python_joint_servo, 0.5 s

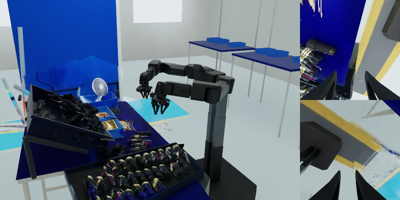R joints -90 51 91 -105 -91 -20 89, 537 -241 58, 0 0 -100, 55 -83 0, 25. L joints 99 -42 -92 74 87 -44 -88, 639 255 131, 17 4 -99, -96 -23 -17, 48. Torso joints 80. Base. Camera 1275 1660 777, -36 -87 -34, -93 38 0
right.servo_j([-1.574, 0.898, 1.595, -1.841, -1.580, -0.354, 1.549])
right.gripper.move(0.025)
left.servo_j([1.722, -0.734, -1.602, 1.300, 1.516, -0.774, -1.541])
left.gripper.move(0.048)
torso.move(0.080)
base.move(0.000, 0.000, 0.000)

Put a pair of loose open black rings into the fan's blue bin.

left.gripper.move(0.047)
base.move(0.025, 0.000, 0.000)
